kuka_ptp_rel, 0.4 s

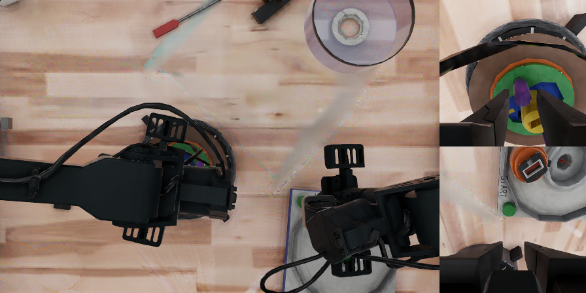R joints 16 83 60 -46 0 14, -89 -153 130, -10 32 -94, -99 -5 9, 21. L joints -7 109 93 -72 -1 -173, -43 91 123, 0 0 -100, 98 -22 0, 22. Camera 4 6 856, 0 0 -100, 1 -100 0

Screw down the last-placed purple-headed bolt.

R: GRIP(20.1)
L: PTP_REL {A1 0.02, A2 -0.10, A3 0.00, A4 -0.06, A5 0.07, A6 0.14}
L: GRIP(0.0)
